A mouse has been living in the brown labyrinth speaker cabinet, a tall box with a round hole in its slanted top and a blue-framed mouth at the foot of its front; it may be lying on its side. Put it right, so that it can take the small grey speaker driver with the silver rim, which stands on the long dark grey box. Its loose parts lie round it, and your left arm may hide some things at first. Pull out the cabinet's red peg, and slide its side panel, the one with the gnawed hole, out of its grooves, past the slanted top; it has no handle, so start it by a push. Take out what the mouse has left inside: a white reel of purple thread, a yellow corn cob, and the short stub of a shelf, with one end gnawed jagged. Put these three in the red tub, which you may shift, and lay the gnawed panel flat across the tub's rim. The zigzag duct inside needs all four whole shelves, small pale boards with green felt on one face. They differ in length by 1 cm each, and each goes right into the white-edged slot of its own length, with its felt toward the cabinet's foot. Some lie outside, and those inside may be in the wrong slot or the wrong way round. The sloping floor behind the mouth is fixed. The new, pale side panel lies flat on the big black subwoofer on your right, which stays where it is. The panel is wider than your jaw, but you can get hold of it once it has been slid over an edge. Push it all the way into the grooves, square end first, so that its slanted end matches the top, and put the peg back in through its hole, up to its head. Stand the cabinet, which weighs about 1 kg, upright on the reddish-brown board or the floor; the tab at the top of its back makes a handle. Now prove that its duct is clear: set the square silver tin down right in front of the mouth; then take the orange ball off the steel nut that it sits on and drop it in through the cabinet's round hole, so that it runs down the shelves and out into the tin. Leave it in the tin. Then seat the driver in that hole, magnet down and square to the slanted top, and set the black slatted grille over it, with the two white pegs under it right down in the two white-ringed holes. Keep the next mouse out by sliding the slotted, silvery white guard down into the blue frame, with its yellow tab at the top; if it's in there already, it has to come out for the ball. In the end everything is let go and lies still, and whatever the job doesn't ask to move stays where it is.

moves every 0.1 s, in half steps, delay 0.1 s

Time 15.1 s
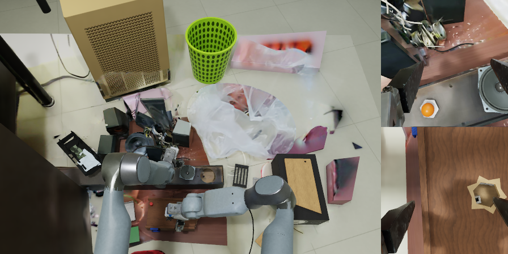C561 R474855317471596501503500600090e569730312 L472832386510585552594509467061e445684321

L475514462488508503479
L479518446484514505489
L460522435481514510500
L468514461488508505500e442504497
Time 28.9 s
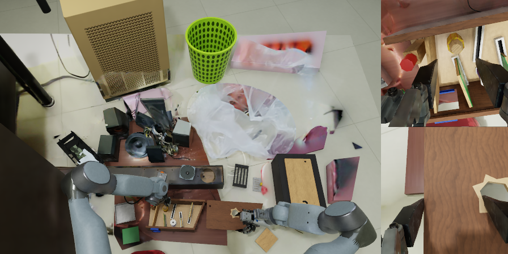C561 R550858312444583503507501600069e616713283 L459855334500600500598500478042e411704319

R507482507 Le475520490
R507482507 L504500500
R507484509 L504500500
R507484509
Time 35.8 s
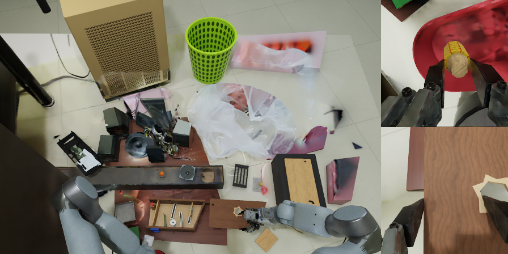C561 R552854312443582503506500600069e619710280 L434854267480598501595520477027e398721311

L490560475
L488558483
L493534491
L493528493
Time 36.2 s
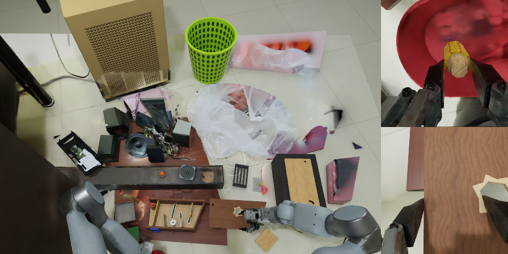C561 R552854312443582503506500600069e619710280 L433864263479598501595520477027e401730309

L495528494
L495530494
L498524496
L500520496
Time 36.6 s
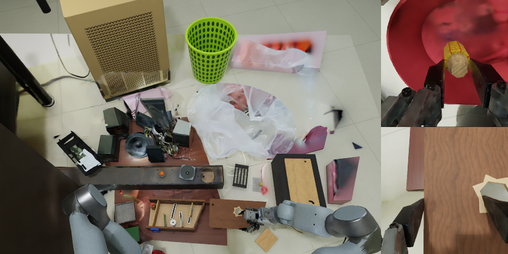C561 R552854312443582503506500600069e619710280 L432869261479598501595521477027e402733309

L500518498
L500516498
L500516500e512510503
L502516500e514510503
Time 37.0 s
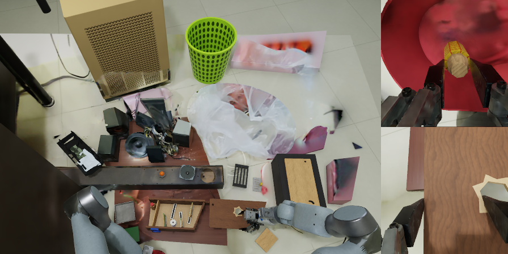C561 R552854312443582503506500600069e619710280 L432872261480598501595520477027e403736308

L498510498
L494504497
L496502498
hold
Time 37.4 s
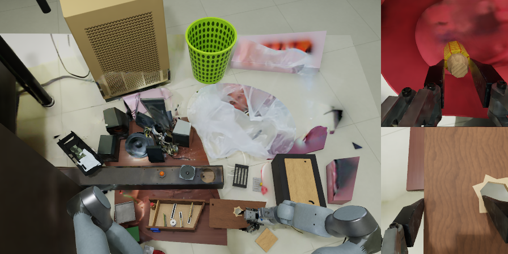C561 R552854312443582503506500600069e619710280 L432873261479598501595520477027e404737308

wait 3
L498500498500500500517
L500500498500500500517
L500500500500500500514
hold
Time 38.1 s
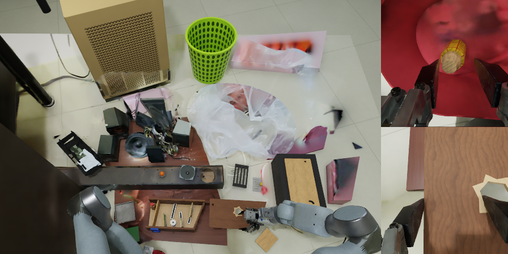C561 R552854312443582503506500600069e619710280 L432873261479598501595520477042e404736308

hold
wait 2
L510454499
L520410498
L536404519497506494500
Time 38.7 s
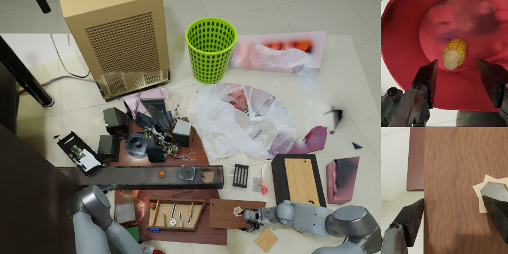C561 R552854312443582503506500600069e619710280 L433866261479598501595521477042e403732310

L544420542497512490500
L544450566499514488500
L542474569499514486500
L536486571499514488500
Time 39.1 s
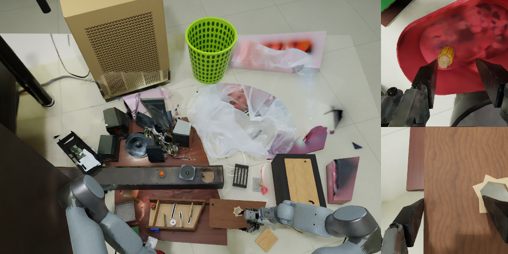C561 R552854312443582503506500600069e619710280 L442855270487599500594513467042e403719314

L521492550501508494500e509464509
L525492552502506496500e515470511
L531492555500508496500
L539490575503508494500
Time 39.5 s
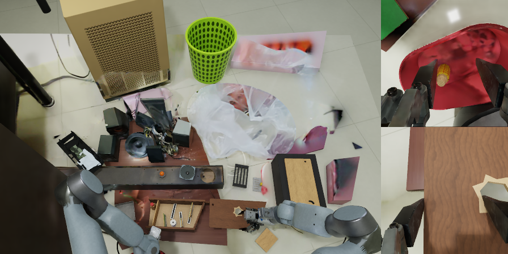C561 R552854312443582503506500600069e619710280 L447853280490600500592509461042e404712315

L527494552504504496500
L526496548502504498500
L535496555502508496500
L545496576503508494500
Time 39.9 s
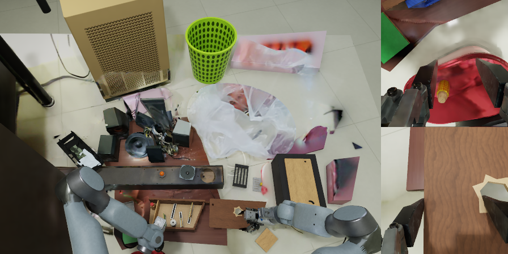C561 R552854312443582503506500600069e619710280 L453852290493600501590506457042e406708317

L527498550
L529502550502506496500e519486508
L537506551499510492500e521486508
L540506567501510490500
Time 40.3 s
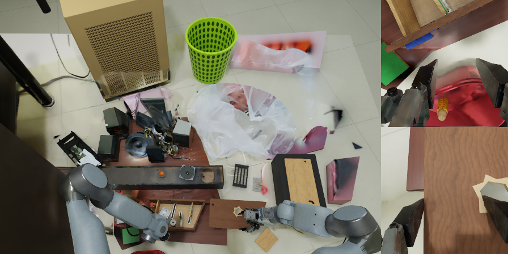C561 R552854312443582503506500600069e619710280 L460853299498600500588502453042e409705318

L527504550501506492500
L524502542501506494500
L523504536499506494500
L523502538501506494500
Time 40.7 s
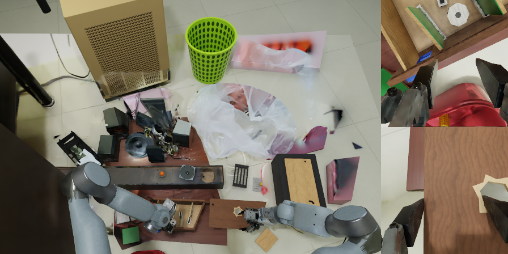C561 R552854312443582503506500600069e619710280 L465854307503600500586497449042e411704319

L517502531
L514502523500504498500
L514502519
L512502517500502496500
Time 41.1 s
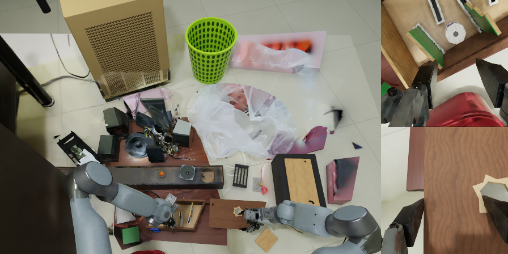C561 R552854312443582503506500600069e619710280 L467855312504600500585496447042e412704319

L513500515
L509500515500504498500
L509502515
L507500511
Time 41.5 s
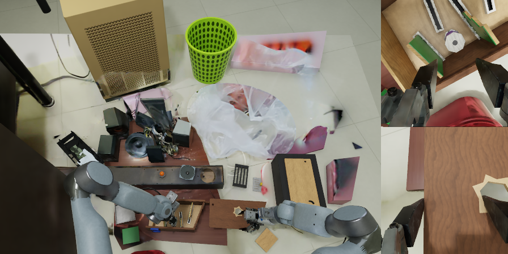C561 R552854312443582503506500600069e619710280 L469855315506600499583494445042e413704319

L505500506
hold
L504500500
L504500500
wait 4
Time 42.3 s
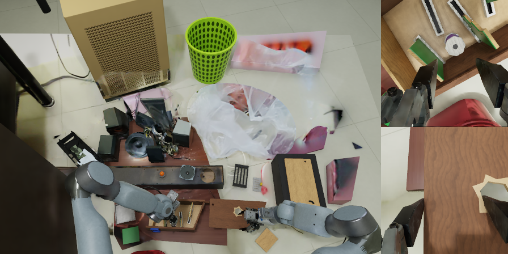C561 R552854312443582503506500600069e619710280 L469855315506600499583494445042e414705320

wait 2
L502524500
L504550500
L504564498
L502564500
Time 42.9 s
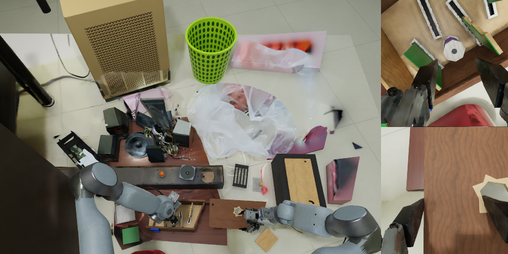C561 R552854312443582503506500600069e619710280 L471862315507600499583494445042e416711320

L500566500
L498566500
L496540498500500500478
L494516501500500500478e493516495
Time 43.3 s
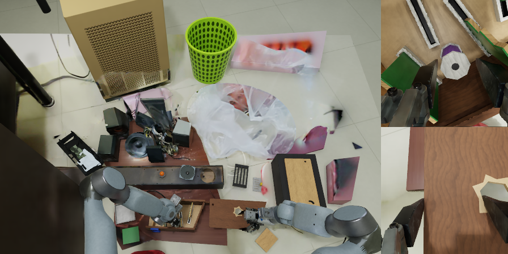C561 R552854312443582503506500600069e619710280 L471873314507600499583494445037e419719320

L496502502502500500484e490504497
L496502502502498500491
L496502502500498500491
L496502502500498500491
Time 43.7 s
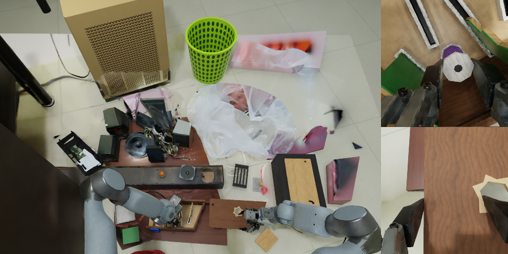C561 R552854312443582503506500600069e619710280 L471873315507600499583494444031e418719319

L496454502
L496408502
L500378502
L504378498
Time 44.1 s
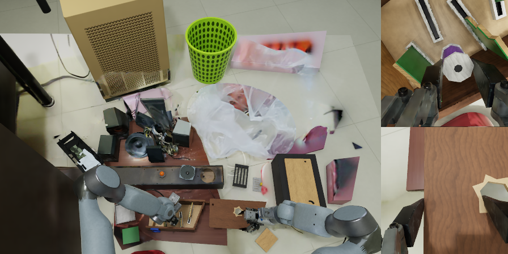C561 R552854312443582503506500600069e619710280 L470860315506600500583495445031e415711319

L484418473500500504490
L466454453501500508490
L456478438497500508490
L452490440499500510490
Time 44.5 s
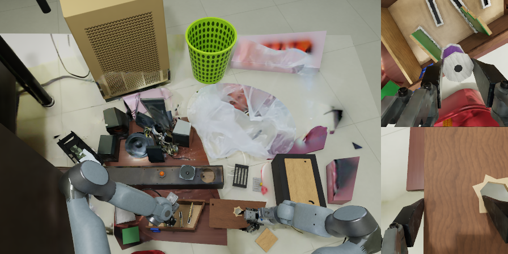C561 R552854312443582503506500600069e619710280 L466848309502600500583498445031e410700318

L449500440501500512490e500494500
L448504432499500512490
L464502453497500508490
L466502453497500506490
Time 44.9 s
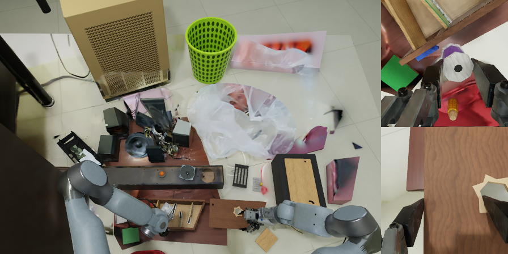C561 R552854312443582503506500600069e619710280 L457848299495600500583504444031e410700318

L455504450501498510490
L444506433499498512490
L464504451497500506490
L464504453499500508490
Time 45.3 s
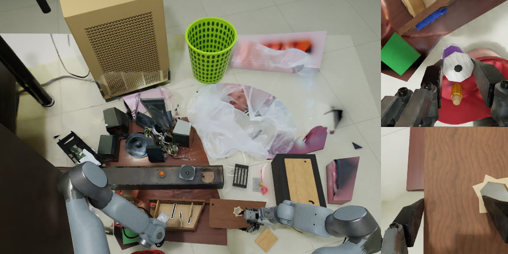C561 R552854312443582503506500600069e619710280 L449849290490599500583509445031e409703318

L455506450501500510490
L448508430497500512490
L464504453497500508490e512514505
L470520458499500506490e516528505
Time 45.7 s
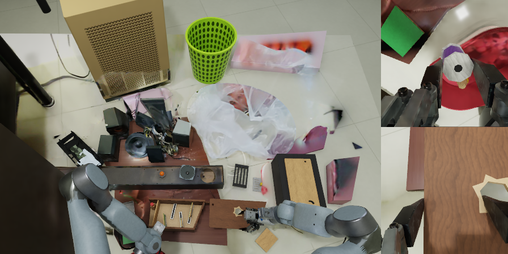C561 R552854312443582503506500600069e619710280 L442850281483599501582515445031e410707318

L466536459501500506490
L458542452499500508490
L467554465
L478560478
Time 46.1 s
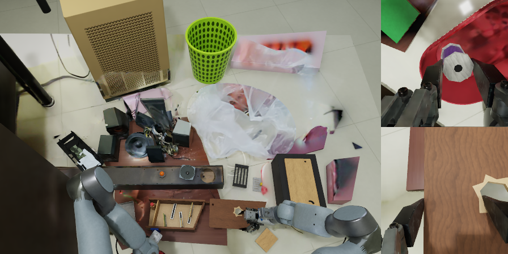C561 R552854312443582503506500600069e619710280 L436858274480598501581517445031e412715318

L482558483
L487534491
L489528493
L491528495
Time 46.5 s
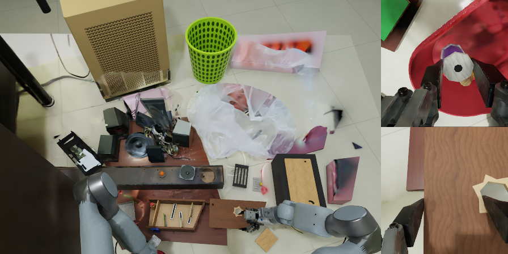C561 R552854312443582503506500600069e619710280 L434866272480598501581518445031e413723317

L491530493
L491524495
L494520497
L494516497
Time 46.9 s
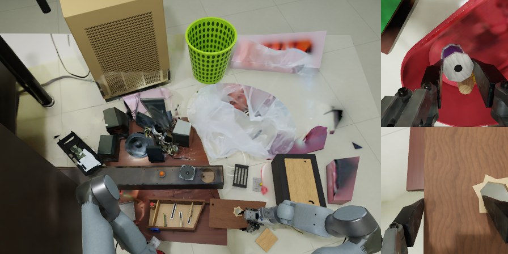C561 R552854312443582503506500600069e619710280 L433871271479598501581518445031e414727316

L494516497
L494514497
L494514497
L494510499
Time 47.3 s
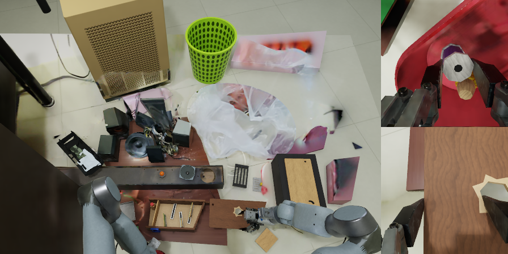C561 R552854312443582503506500600069e619710280 L433874270479598501581518445031e414729316

L496506498
L496502500
hold
hold
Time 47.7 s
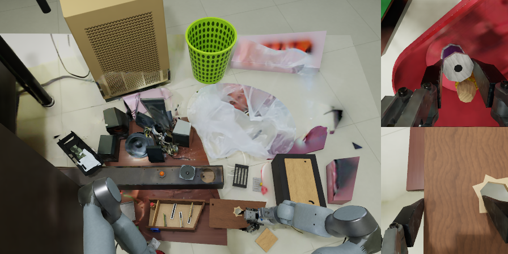C561 R552854312443582503506500600069e619710280 L432875270479598501581518445031e415730315

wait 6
L500500500500500500516
L500500500500500500516
L500500500500500500513
hold
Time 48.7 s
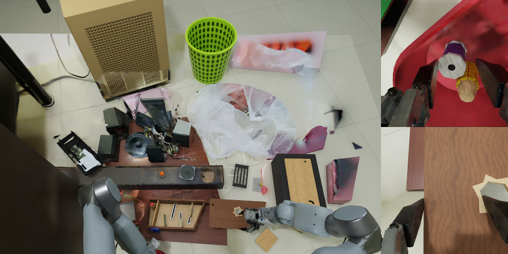C561 R552854312443582503506500600069e619710280 L432875270479598501581518445045e415730316

hold
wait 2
L510454499
L520410498
L545404508500492496480
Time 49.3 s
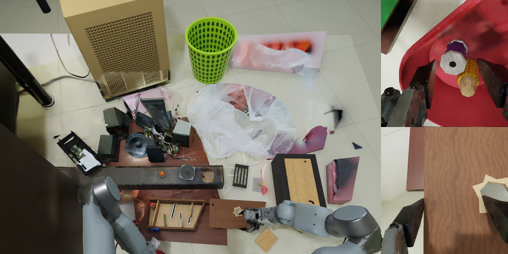C561 R552854312443582503506500600069e619710280 L433867271478598501581519445045e414725316

L564422522501484492480
L572454538503482488485
L570476540503482488500
L566488540501480490500
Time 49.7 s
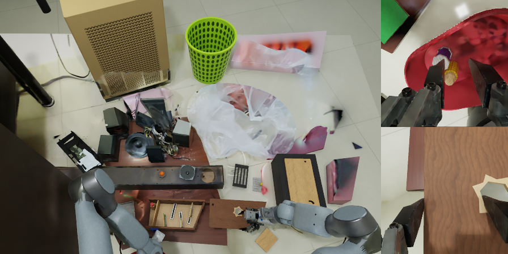C561 R552854312443582503506500600069e619710280 L446856276485599500588514455026e411716318

L545494528501486492500
L541494534503486494500
L546490540501480494500e502488502
L561488555503478492500e500488502
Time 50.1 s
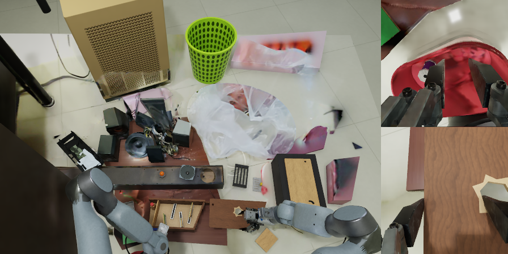C561 R552854312443582503506500600069e619710280 L455855282489599499594510466026e410715318

L542492540503488494500
L536490541502486496500
L536488549498478498500
L548486568500476498500
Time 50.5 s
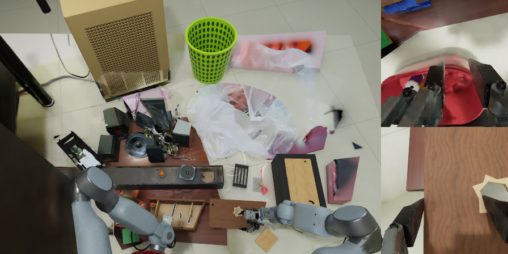C561 R552854312443582503506500600069e619710280 L463853290492600498597507478026e410714317

L530492547502484498500e481516490
L534500543504486496500e477530486
L542506542499478494500
L551504554501476494500
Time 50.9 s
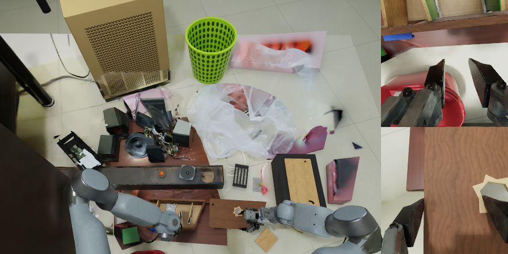C561 R552854312443582503506500600069e619710280 L470853300494600498599505491026e407717316

L534502541504484496500e487534487
L529504530502488496500e480542484
L526508522500488496500
L526506526500488496500
